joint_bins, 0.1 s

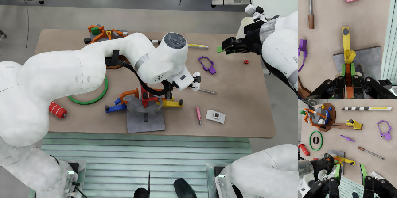R joints 19 -45 -12 -144 23 122 -5, 401 -279 327, 30 51 -80, 20 -86 -47, 39. L joints -31 8 -27 -113 4 121 35, 318 -82 128, -1 -1 -100, -100 3 1, 13. Camera -150 0 1036, 44 0 -90, 2 -100 1

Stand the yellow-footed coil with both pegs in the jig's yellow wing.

128 128 128 128 128 128 128 123 128 128 128 128 128 128 128 1
